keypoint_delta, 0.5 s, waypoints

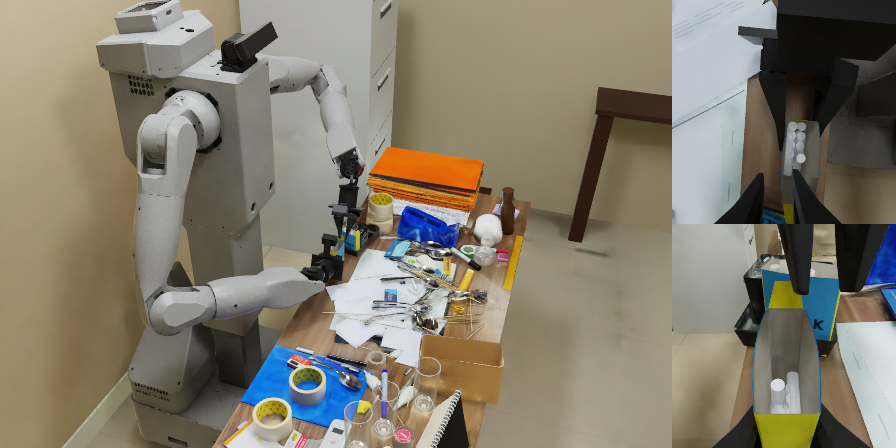R 1 1271 1665, 33 29 90, 94 0 -34, 25. L 23 1195 1683, -12 89 -45, -97 0 26, 18. Camera 1310, 0 56 83, 100 0 0

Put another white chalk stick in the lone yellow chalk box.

R500500500505500498496500501 L612524394567504491557503532
